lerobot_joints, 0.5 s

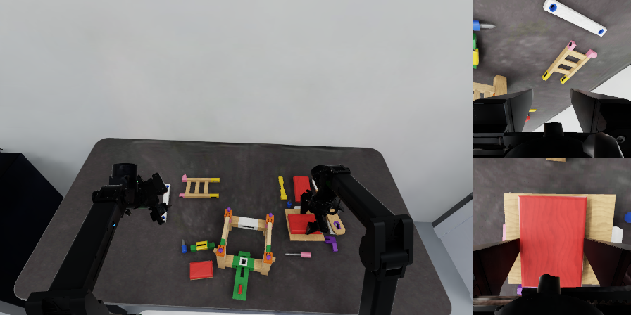R joints 9 118 97 -75 -16 98, 359 -198 71, -18 25 -95, 98 4 -17, 74. L joints 7 83 72 -49 23 59, 363 281 179, 49 -33 -81, 79 57 24, 46. Camera -55 41 886, 66 1 -75, 4 -100 2
{"right_j1.pos": 9.2, "right_j2.pos": 118.3, "right_j3.pos": 97.3, "right_j4.pos": -75.0, "right_j5.pos": -15.9, "right_j6.pos": 97.6, "right_grip.pos": 84, "left_j1.pos": 6.9, "left_j2.pos": 83.0, "left_j3.pos": 71.6, "left_j4.pos": -48.8, "left_j5.pos": 23.0, "left_j6.pos": 58.9, "left_grip.pos": 53}

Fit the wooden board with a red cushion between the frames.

{"right_j1.pos": 18.5, "right_j2.pos": 106.7, "right_j3.pos": 103.3, "right_j4.pos": -83.8, "right_j5.pos": -21.3, "right_j6.pos": 113.2, "right_grip.pos": 38, "left_j1.pos": 6.9, "left_j2.pos": 83.0, "left_j3.pos": 71.6, "left_j4.pos": -48.8, "left_j5.pos": 23.0, "left_j6.pos": 58.9, "left_grip.pos": 54}
